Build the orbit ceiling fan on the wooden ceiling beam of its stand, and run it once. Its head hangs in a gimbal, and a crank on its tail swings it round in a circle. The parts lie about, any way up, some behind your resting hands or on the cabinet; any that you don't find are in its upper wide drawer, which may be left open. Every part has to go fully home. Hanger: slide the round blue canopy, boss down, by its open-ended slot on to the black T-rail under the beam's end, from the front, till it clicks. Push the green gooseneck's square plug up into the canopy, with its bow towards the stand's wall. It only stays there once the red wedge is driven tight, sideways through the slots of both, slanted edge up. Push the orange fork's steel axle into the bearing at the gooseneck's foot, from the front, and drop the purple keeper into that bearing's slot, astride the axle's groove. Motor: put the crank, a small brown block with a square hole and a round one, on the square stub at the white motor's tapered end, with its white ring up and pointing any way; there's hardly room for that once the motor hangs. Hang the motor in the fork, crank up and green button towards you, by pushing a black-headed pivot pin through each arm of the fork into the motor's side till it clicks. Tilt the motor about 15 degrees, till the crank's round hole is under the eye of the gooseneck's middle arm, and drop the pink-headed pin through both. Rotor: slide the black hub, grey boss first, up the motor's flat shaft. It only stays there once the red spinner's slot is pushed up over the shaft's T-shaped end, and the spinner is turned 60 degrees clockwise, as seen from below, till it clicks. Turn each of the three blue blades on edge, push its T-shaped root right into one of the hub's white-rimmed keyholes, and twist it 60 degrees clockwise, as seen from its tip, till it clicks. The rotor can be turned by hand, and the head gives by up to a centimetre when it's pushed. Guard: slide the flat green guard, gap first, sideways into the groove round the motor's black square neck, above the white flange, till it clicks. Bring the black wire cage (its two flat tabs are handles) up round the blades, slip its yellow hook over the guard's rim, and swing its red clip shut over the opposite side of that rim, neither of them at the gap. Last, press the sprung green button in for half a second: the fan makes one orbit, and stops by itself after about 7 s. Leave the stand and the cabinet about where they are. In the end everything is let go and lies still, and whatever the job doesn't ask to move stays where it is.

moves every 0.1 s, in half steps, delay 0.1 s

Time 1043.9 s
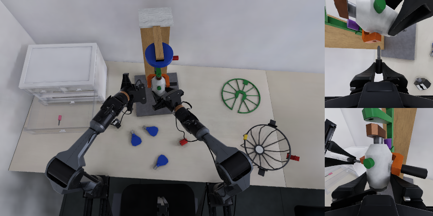C568 R497710359443522579582516555058 L470703359520568570508570429016

R498488500 L500492502
R498488500 L500494502
R498486500 L500496502
R498488500 L498496500
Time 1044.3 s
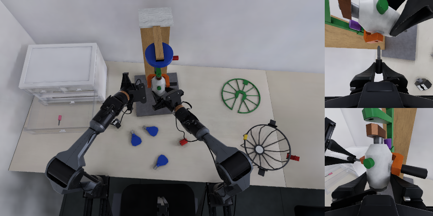C568 R497710359443522579582516555058 L470703359520568571508571430016

R498486500
R498486500
R498486500
R498486500
R498488500
R498484500502500502507 L502494502500502502507
R498480500 L506492504498502504500
R498480500 L506494504
R498480500 L506500502
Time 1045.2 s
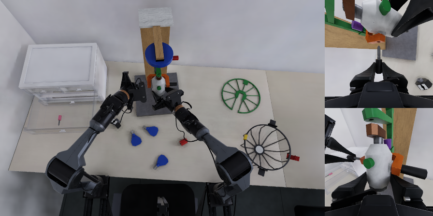C568 R497710359443522579582516555058 L470701360519568571508571430016

R498480500 L504504500
R498480500 L504504500
R500482500 L502504500
R500482500 L502504500
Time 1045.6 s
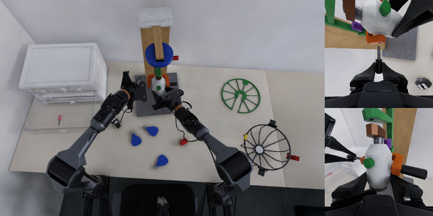C568 R497709359443522579582516555058 L470701360519568570508570429016

R498486500 L502502500
R498488500 L502502500
R500490500 L504502500
R498490500 L504502500
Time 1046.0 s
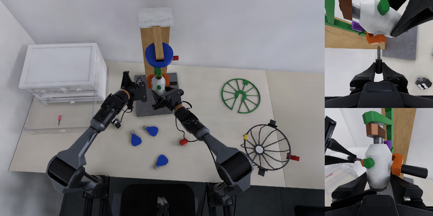C568 R497709359443522579582517555058 L470701360519568570507571430016

R498490500 L502504500
R500490500 L502504500
R498490500 L502504500
R498490500 L502504500
R500490500 L502504500
R498490500 L502504500
R498490500
R500490500
R498490500
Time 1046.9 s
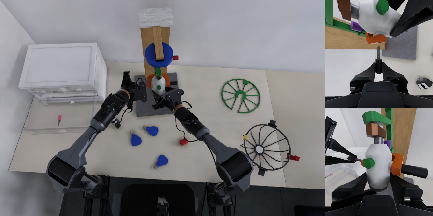C568 R497709359443522579582517555058 L470702360519569570506571429016

R500490500
R496490500504498504500 L502504500498500498500
R494490498502498506500 L502506502498500496500
R494488498502500506500 L502506502
R494490500
R494490500
R496490500506498502500
